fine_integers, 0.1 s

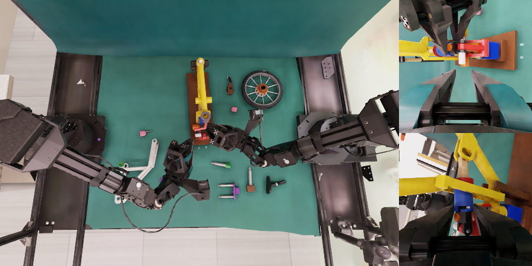R 18 -6 150, 53 79 -30, 24 -48 -85, 27. L -42 40 156, 78 -44 -45, -51 -2 -86, 22. Camera -150 25 793, 22 -2 -97, 0 -100 2
1842,-613,15013,-19375,1015,-7268,2706,-4196,4021,15607,-14756,18741,-13495,2229

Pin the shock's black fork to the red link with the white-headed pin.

1850,-619,15014,-19374,1021,-7270,0,-4617,4051,16303,-14861,18804,-13615,2288
